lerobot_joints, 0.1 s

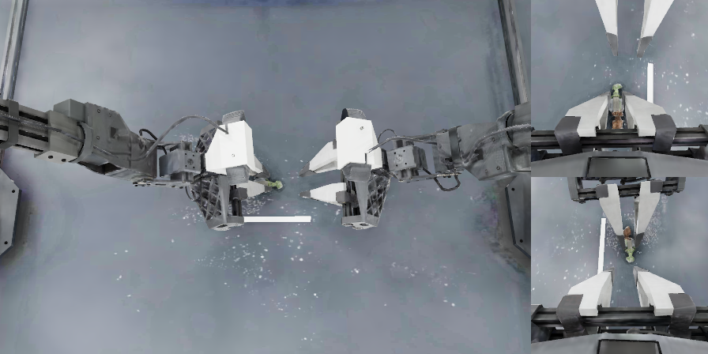R joints -13 10 55 -19 -29 9, 47 -75 53, -1 80 -60, 100 1 0, 26. L joints 8 19 37 7 -13 -4, 56 8 30, 7 -72 -69, -100 -10 0, 16. Camera -169 -9 788, 29 1 -96, 0 -100 -1
{"right_j1.pos": -13.2, "right_j2.pos": 9.9, "right_j3.pos": 54.6, "right_j4.pos": -18.5, "right_j5.pos": -29.2, "right_j6.pos": 8.8, "right_grip.pos": 42, "left_j1.pos": 7.9, "left_j2.pos": 19.4, "left_j3.pos": 37.4, "left_j4.pos": 7.1, "left_j5.pos": -13.0, "left_j6.pos": -3.8, "left_grip.pos": 26}

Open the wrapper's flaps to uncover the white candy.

{"right_j1.pos": -13.2, "right_j2.pos": 9.9, "right_j3.pos": 54.6, "right_j4.pos": -18.5, "right_j5.pos": -29.2, "right_j6.pos": 8.8, "right_grip.pos": 43, "left_j1.pos": 7.8, "left_j2.pos": 17.8, "left_j3.pos": 37.3, "left_j4.pos": 7.1, "left_j5.pos": -12.4, "left_j6.pos": -4.1, "left_grip.pos": 28}
